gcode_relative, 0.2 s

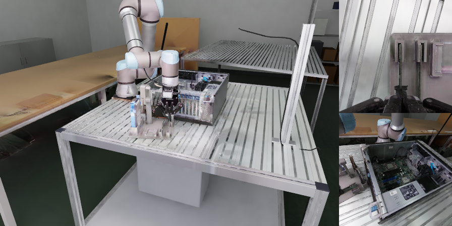R 459 -368 71, -1 0 -100, -97 -24 1, 2. Camera 851 -1372 570, -33 85 -40, 93 37 0

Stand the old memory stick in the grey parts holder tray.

G91 G1 X0.1 Y-0.1 Z-2.0 A0.0 B0.0 C0.0 S0.0
